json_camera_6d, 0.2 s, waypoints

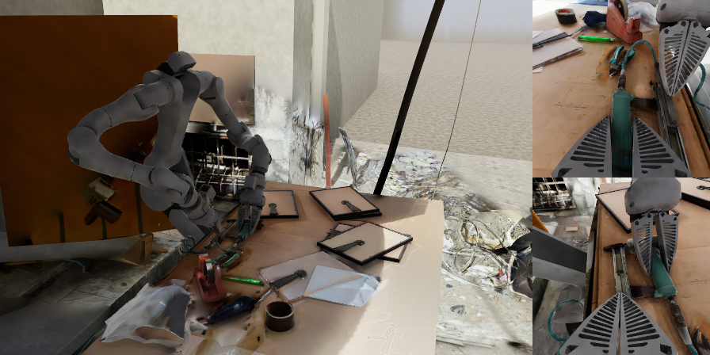R -186 205 1822, 29 51 81, 90 15 -42, 0. L -82 208 1862, -19 90 -39, -96 -9 26, 34. Camera 854, 0 -94 -34
{"right": {"position": [-0.186, 0.205, 1.822], "rotation": [0.333, -0.846, 0.415, 0.897, 0.149, -0.416], "gripper": 0.000}, "left": {"position": [-0.082, 0.208, 1.862], "rotation": [-0.198, -0.425, -0.883, -0.962, -0.090, 0.258], "gripper": 0.034}}

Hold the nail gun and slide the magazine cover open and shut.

{"right": {"position": [-0.180, 0.199, 1.839], "rotation": [0.338, -0.842, 0.420, 0.896, 0.152, -0.417], "gripper": 0.000}, "left": {"position": [-0.081, 0.208, 1.862], "rotation": [-0.197, -0.426, -0.883, -0.962, -0.091, 0.258], "gripper": 0.020}}
